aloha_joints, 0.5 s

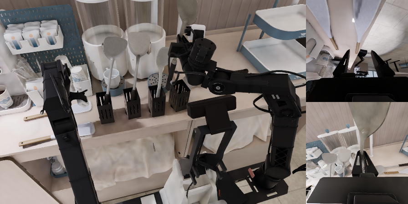R joints 54 109 -94 -25 -60 1, 383 -60 393, 99 -11 8, -9 -98 -19, 8. L joints 7 129 -127 84 18 88, 378 424 119, 2 34 -94, -99 -13 -7, 58. Camera -203 197 769, 65 -18 -74, -26 -96 0
[0.114, 2.259, -2.225, 1.460, 0.320, 1.543, 0.58, 0.942, 1.905, -1.647, -0.436, -1.044, 0.024, 0.08]

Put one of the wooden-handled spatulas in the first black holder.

[0.168, 2.293, -2.022, 1.246, 0.400, 1.666, 0.58, 0.985, 2.298, -2.238, -0.357, -1.017, -0.404, 0.00]
